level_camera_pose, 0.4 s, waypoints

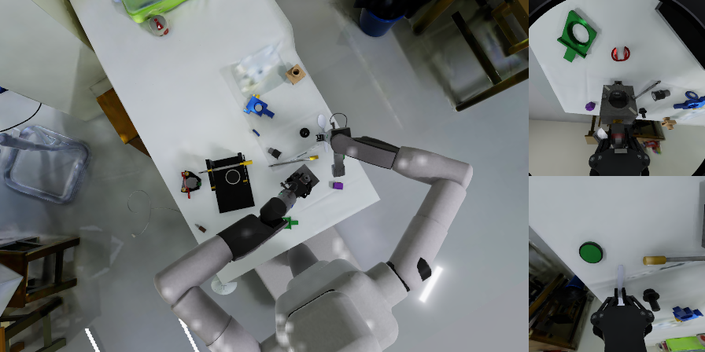R 224 1303 233, -5 96 27, -99 -1 -16, 8. L 133 1185 52, 46 77 44, -70 1 71, 30. Camera 1318, -1 100 5, 100 1 0
R556826308495596527401499484008 L533796263546577544430501571030

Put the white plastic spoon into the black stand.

R556826308495596527401500484000 L532797264558576527454503589000
